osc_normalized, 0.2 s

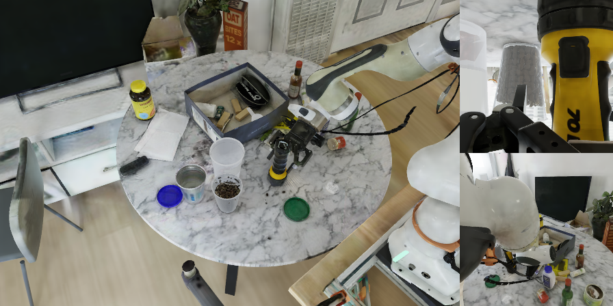R 454 83 89, -14 87 -47, -99 -16 -1, 78. Camera -15 657 1091, 48 -38 -79, -62 -79 0

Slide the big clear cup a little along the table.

[0.005, -0.029, 0.070, -0.003, 0.006, -0.002, -0.77]
